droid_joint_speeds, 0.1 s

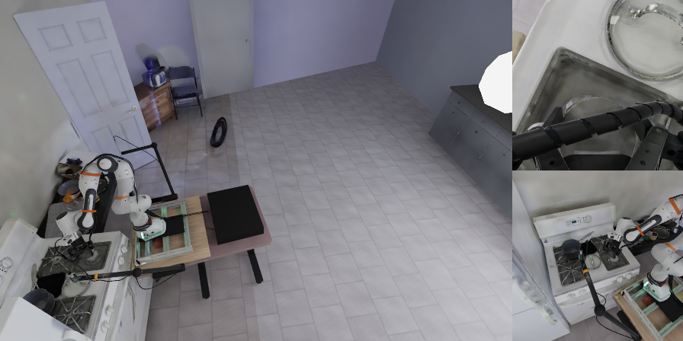R joints -90 35 102 -157 -23 148 -73, 351 199 66, -9 35 -93, 96 28 2, 83. Camera -526 1364 1767, -19 -69 -70, -96 26 0

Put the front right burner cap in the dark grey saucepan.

[0.49, -0.24, 0.12, 0.63, 0.26, -0.34, 0.25, 0.26]
